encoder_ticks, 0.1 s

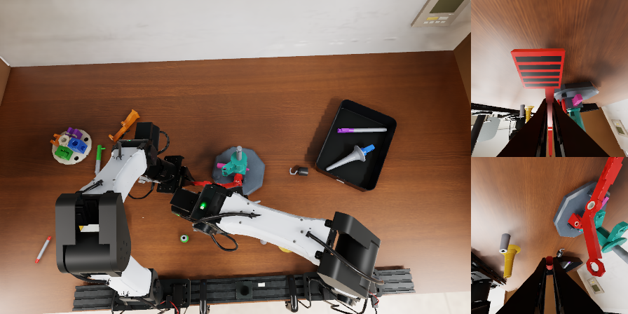R joints 64 108 85 -77 25 -30, 201 2 127, 32 -32 -89, 94 17 28, 11. L joints -1 102 60 -48 33 -79, 290 146 59, -4 -55 -83, 97 -21 9, 8. Camera 30 31 903, 37 -2 -93, -5 -100 0
2780,3282,3018,1174,2337,1703,11,2031,3210,2727,1501,2418,1154,8

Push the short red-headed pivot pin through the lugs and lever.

2788,3287,3041,1168,2339,1719,0,1944,3245,2726,1518,2463,1075,0
